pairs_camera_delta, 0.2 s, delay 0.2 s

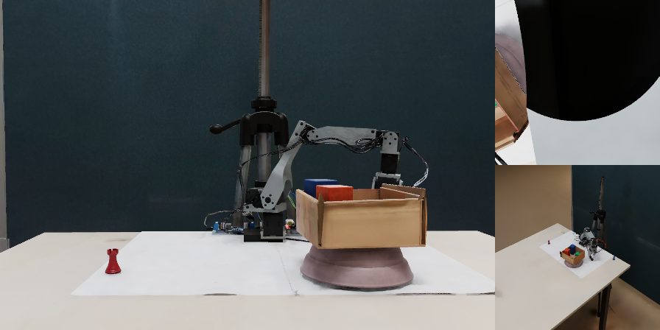R 177 69 572, -8 99 7, 36 -3 93, 25. Camera 141, 0 -100 -5

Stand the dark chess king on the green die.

position x=-33 y=+0 z=+12 rotation rx=-11.4 ry=+1.7 rz=-27.9 grip=+1
